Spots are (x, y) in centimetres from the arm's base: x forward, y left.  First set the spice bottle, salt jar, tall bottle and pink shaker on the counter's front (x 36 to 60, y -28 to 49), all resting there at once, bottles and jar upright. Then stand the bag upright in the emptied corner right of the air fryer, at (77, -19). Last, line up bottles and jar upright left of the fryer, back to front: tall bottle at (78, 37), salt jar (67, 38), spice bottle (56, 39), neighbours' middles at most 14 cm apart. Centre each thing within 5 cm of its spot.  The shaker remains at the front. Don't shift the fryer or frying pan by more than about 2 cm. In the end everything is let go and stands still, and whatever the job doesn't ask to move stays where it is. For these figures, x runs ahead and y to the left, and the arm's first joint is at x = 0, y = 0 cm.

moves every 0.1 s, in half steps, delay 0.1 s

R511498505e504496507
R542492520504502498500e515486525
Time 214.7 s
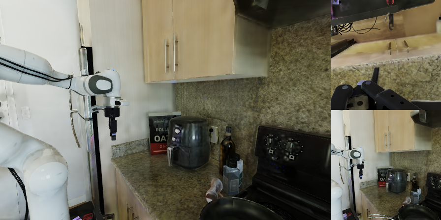C508 R435567444498600494460505592089e368493351

R592482540508504494500e536470553
R655474558513506493500e563454584
R721470565514508488500e598442614
R779474562512510487500e637438635
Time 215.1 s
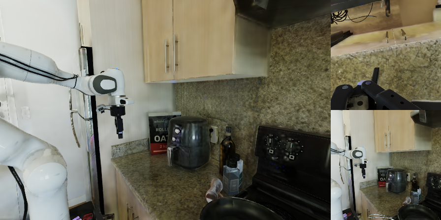C508 R447565449502600500463500593089e371490355

R719486544507506493500e621452608
R750498529505508491500e645460609
R789506508507510484500e666476604
R731502503505508486500e631486577
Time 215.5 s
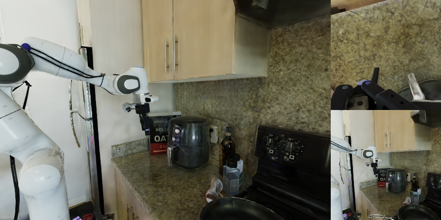C508 R482563454509599507469496595089e387484370

R764516474504510484500e655498575
R791528444502510480500e672512566
R728520453501506482500e634514547
R742536423499508483500e648526541
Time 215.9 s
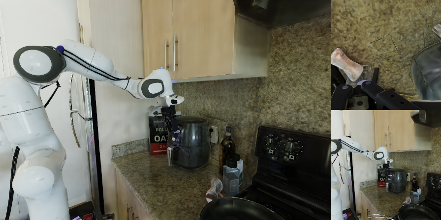C508 R520566449519598510476495597089e406483380

R740544405497508480500e648536532
R740546388495510479500e648544521
R712546389494508480500e635546511
R655536420495504487500e603540504
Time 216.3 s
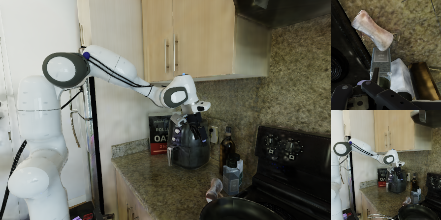C508 R553573433529595508482497598089e424486384

R594518465497500492500e565528504
R548498496497496494500
R524486509497496494500
R514482508497496497500
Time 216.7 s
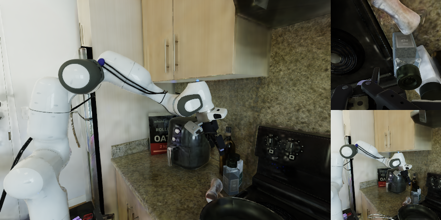C508 R567578425532594507484498599089e435491384

R511486502
R510490498
R508494497
R506500497
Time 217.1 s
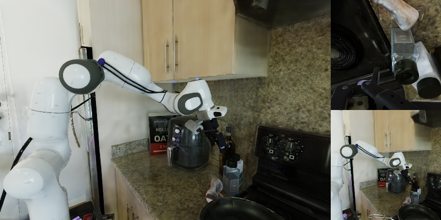C508 R568576426534594507483499599089e435491384

hold
hold
hold
hold
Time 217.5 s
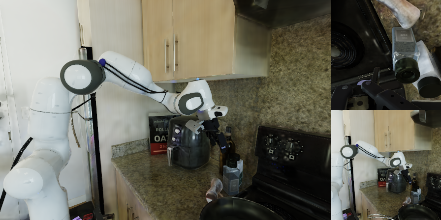C508 R569576426533594506483500599089e436491384

hold
hold
hold
hold
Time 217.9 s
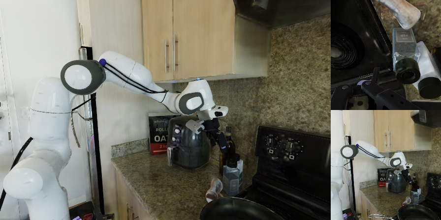C508 R569577425533594506483500599089e437491384

R516522507
R533546512
R541556514
R557568521
R570572525
R570564528503500494500
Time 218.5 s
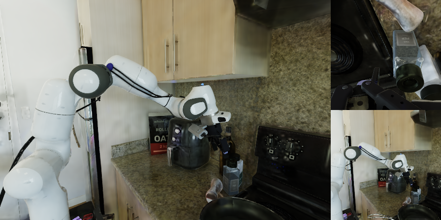C508 R572584426531595505482500598089e442495386

R570566528501502493500
R563562526501502493500
R559556525503502491500
R549544524504502493500
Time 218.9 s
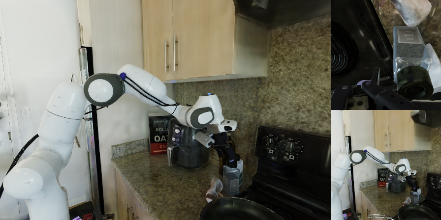C508 R580595428530595505481501598089e451501388

R540538521503504494500
R533530517503504494500
R529526516501502493500
R525522515501502493500
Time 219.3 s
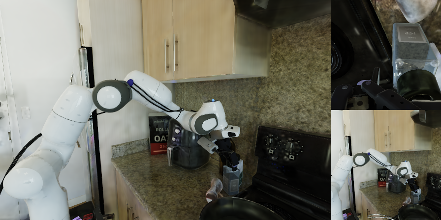C508 R584601429530595506481500598089e456506389

R523520513501502493500
R520518514501504493500
R520516514501504493500
R520518514501504493500
